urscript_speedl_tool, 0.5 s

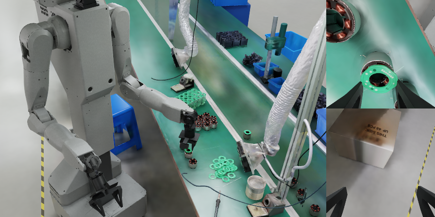R -212 1161 953, 47 59 -65, -71 -18 -68, 89. L 141 1259 1453, 0 100 0, -94 0 35, 41. Base. Camera 1317, 0 56 83, 100 0 0

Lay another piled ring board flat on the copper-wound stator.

speedl(in_tool([0.000, 0.000, 0.000, 0.00, 0.00, 0.00]), a=5) # right
rq_move(3) # right
speedl(in_tool([-0.004, 0.001, 0.004, 0.01, 0.00, 0.00]), a=5) # left
rq_move(99) # left
set_base([0.000, 0.000, 0.000])
